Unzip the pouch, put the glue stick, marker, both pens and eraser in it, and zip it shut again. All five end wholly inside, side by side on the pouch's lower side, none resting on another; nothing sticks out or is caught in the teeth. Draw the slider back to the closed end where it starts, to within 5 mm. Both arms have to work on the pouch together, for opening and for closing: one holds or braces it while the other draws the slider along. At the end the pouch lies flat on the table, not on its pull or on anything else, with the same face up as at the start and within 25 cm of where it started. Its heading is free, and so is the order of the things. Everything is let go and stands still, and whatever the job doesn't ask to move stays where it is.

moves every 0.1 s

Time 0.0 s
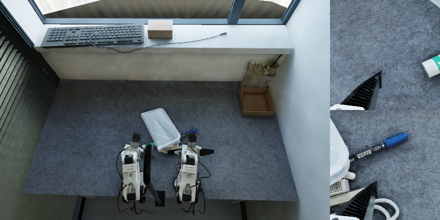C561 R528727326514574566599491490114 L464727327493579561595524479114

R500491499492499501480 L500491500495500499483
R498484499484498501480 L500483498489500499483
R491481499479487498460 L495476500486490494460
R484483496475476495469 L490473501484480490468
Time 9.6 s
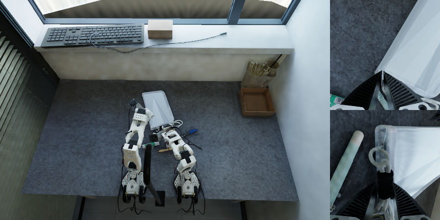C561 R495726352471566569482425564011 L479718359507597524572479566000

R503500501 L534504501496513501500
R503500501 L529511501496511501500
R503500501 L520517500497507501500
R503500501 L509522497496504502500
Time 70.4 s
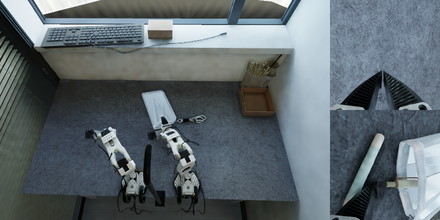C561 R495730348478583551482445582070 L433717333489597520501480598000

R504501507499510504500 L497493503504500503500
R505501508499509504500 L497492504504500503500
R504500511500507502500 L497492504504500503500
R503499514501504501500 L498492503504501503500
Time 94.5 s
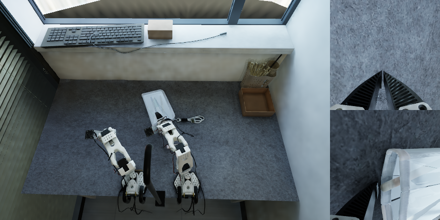C561 R490729356478584549462446576070 L433717333489597520500480598000

R492498510513501508500 L497493503504500503500
R493501506512500507500 L498493503504500503500
R494502505512500507500 L498492504504500503500
R494501505512500507493 L497492504504500503500
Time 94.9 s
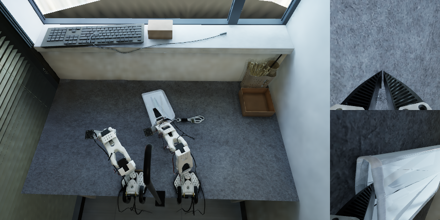C561 R487727360469568566470427561069 L433717333489597520500480598000

R494503505511500507493 L497492503504501503500
R495505504510500506492 L497492503504500503500
R496505503510500506500 L498493503504500503500
R498505501505500503500 L498493503504500503500
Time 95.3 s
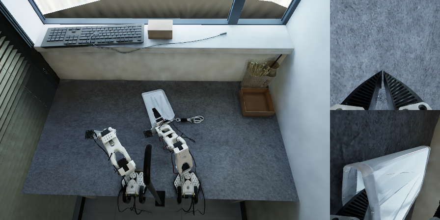C561 R484726363463553576477415548061 L433717333489597520500480598000

R500505498 L497493503504500503500
R501505498 L497493503504500503500
R501505498 L497492504504500503500
R501505498 L497492504504500503500
R500505498 L497492504504500503500
R501505498 L498493503504500503500
R501505498 L498493503504500503500
R501505498 L497492504504500503500
R500505498 L497492504504500503500
R501505498 L497492503504501503500
R501505498 L497492503504501503500
R500505498 L498493503504500503500
R500504498 L498493503504500503500
R501504498 L497492503504500503500
R501505498 L497492504504500503500
R500504498 L498493504504500503500
R500505497 L498493503504500503500
R501504498 L497492504504501503500
R504503490 L497492504504500503500
R507504482 L497492503504500503500
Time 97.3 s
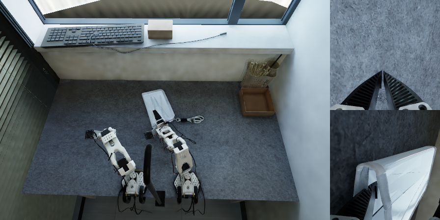C561 R486728360463555575476416549061 L433717333489597520500480598000

R509500477499499499494 L498493503504500503500
R510498475499499499494 L498493503504500503500
R510493477494499497495 L498492504504500503500
R508486481489500494500 L497492504504500503500
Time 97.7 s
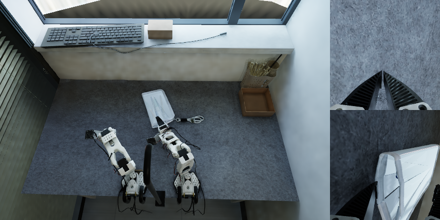C561 R489725351464561571473420555055 L433717333489597520500480598000

R513483479480502491495 L497492503504501503500
R518483476473505489500 L498493503504501503500
R525488474471511490487 L498493503504500503500
R532499468469516490489 L497492503504500503500
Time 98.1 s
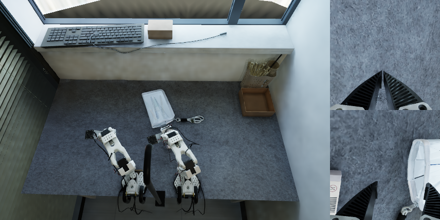C561 R496721340479587544467451581047 L433717333489597520500480598000

R534504468470518491485 L497492504504500503500
R531504471473519492490 L497492504504500503500
R522503480481515494491 L497492503504500503500
R514502487487510496495 L498493503504500503500
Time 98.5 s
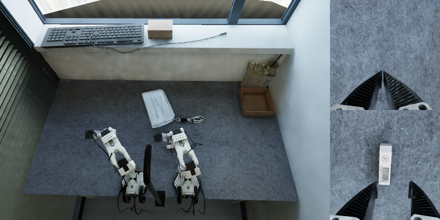C561 R509723327498600509486491599030 L433717333489597520500480598000

R508501493493506498500 L498493503504500503500
R503502498497503499500 L497493503504500503500
R502502499 L497492504504501503500
R502502499 L498493503504500503500
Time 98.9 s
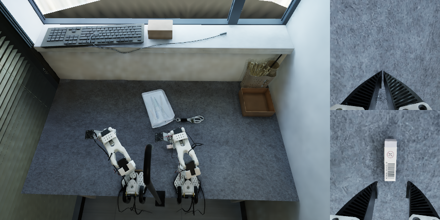C561 R510723326499600506489494599029 L433717333489597520500480598000

R502502499 L498492503504500503500
R501502499 L497492504504500503500
R501502499 L497493504504500503500
R502502500 L497493503504500503500
R502502500 L498492503504501503500
R501502499 L497492504504500503500
R501502499 L497493504504500503500
R501502499 L498493503504500503500
R501502499 L497492503504500503500
R502502499 L497492504504501503500
R503509499 L498492504504500503500
R503517498498503500500 L498492503504500503500
R503522497498504500500 L497493503504500503500
R503524497498503500500 L497493504504500503500
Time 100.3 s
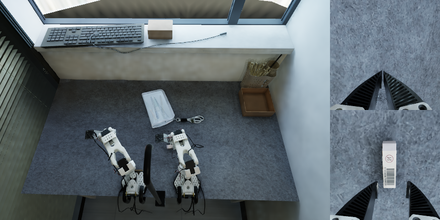C561 R510727327499600507491493599029 L433717333489597520500480598000

R503521497498502499500 L498492503504500503500
R503518498498502499500 L497492503504500503500
R503511498 L497492503504500503500
R503505497498502499500 L498493503504500503500
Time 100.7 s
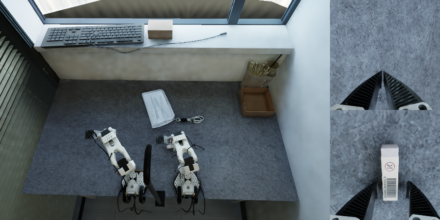C561 R510733327499600506492494599029 L433717333489597520500480598000

R502503498498501500472 L498493504504500503500
R502503498498501500472 L497492504504500503500
R502503498498501500483 L497492504504501503500
R502503498498502500483 L497492503504501503500
R502503498498502500483 L498492503504500503500
R502492498 L498493503504500503500
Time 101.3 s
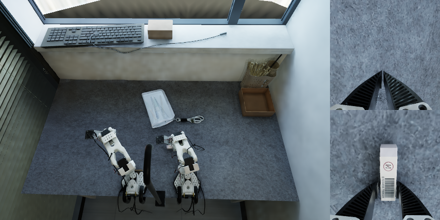C561 R510733327499600506492494599018 L433717333489597520500480598000

R501481498 L497493503504500503500
R501477500 L497492504504500503500
R500477502 L497493504504500503500
R501488501 L498493503504500503500
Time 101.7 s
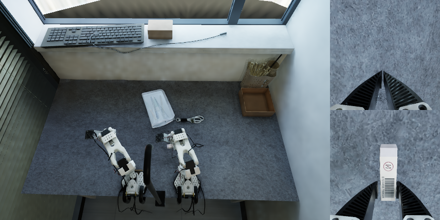C561 R511725325500600502493498600018 L433717333489597520500480598000

R501497502 L498492503504500503500
L497492504504500503500
L497493504504500503500
L497492503504500503500
L497492503504500503500
L498493503504500503500
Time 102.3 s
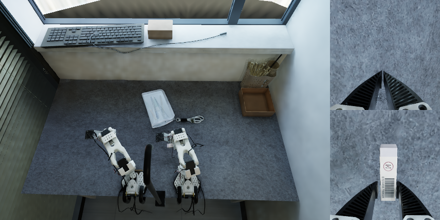C561 R511724325500600503493497600018 L433717333489597520500480598000

L498493503504500503500
L497492504504500503500
L497492504504501503500
L497492503504501503500
L498493503504500503500
L498493503504500503500
R498500502500506500490 L498493503504500503500
R497500503500512500490 L497492504504500503500
R494502505500522500490 L497493504504500503500
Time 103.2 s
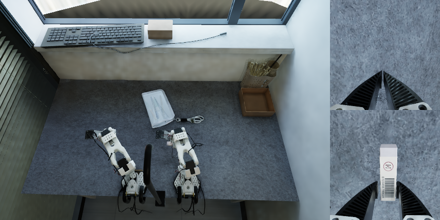C561 R511724327500600505511495599018 L433717333489597520500480598000

R492503508499531500490 L497492504504500503500
R490503510499533499490 L497492503504500503500
R490503510499536499490 L497492503504500503500
R490503509500536499490 L498493503504500503500
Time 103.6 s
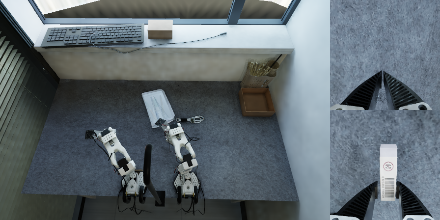C561 R508724331503600503563496578018 L433717333489597520500480598000

R490503509500536499490 L498493503504500503500
R490504509499534499490 L497492503504500503500
R490504509498532498490 L497492504504501503500
R491508514494519496490 L498493504504500503500
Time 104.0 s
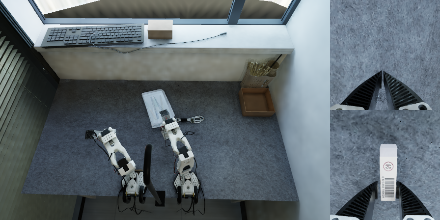C561 R505726336506600500593494537018 L433717333489597520500480598000

R491512519490507495490 L498493503504500503500
R491511520493502497490 L497492504504501503500
R492506520 L497492504504501503500
R493505520502499501490 L497492503504500503500
